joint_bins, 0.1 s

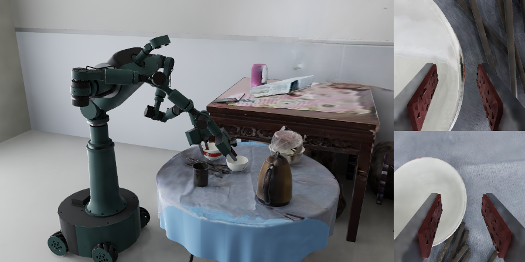R joints 38 123 69 35 37 15 -4, 587 23 104, 51 26 -82, 26 -96 -15, 31. L joints -129 -118 139 -103 38 101 -3, 389 134 63, 33 -2 -94, -49 -86 -16, 30. Camera 1004 -1677 880, -32 88 -34, 94 34 0

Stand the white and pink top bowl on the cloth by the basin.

128 128 128 128 128 128 128 89 127 127 130 125 129 133 129 89
